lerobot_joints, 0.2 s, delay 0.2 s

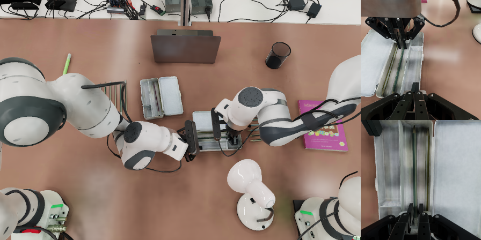R joints -29 48 67 -138 -72 134 -2, 317 -197 16, 1 0 -100, 100 10 1, 14. L joints -37 41 -26 -133 6 208 26, 251 -66 40, 9 -66 -74, -99 -13 -1, 0. Camera -23 14 965, 39 0 -92, 3 -100 1
{"right_j1.pos": -28.7, "right_j2.pos": 47.7, "right_j3.pos": 66.6, "right_j4.pos": -138.4, "right_j5.pos": -71.9, "right_j6.pos": 133.8, "right_j7.pos": -2.1, "right_grip.pos": 16, "left_j1.pos": -36.6, "left_j2.pos": 41.4, "left_j3.pos": -26.0, "left_j4.pos": -133.5, "left_j5.pos": 6.1, "left_j6.pos": 208.4, "left_j7.pos": 25.7, "left_grip.pos": 0}

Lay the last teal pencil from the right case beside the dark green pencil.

{"right_j1.pos": -29.0, "right_j2.pos": 47.9, "right_j3.pos": 66.6, "right_j4.pos": -138.4, "right_j5.pos": -71.6, "right_j6.pos": 133.5, "right_j7.pos": -2.6, "right_grip.pos": 0, "left_j1.pos": -36.5, "left_j2.pos": 41.6, "left_j3.pos": -25.9, "left_j4.pos": -133.6, "left_j5.pos": 6.0, "left_j6.pos": 207.6, "left_j7.pos": 25.6, "left_grip.pos": 0}
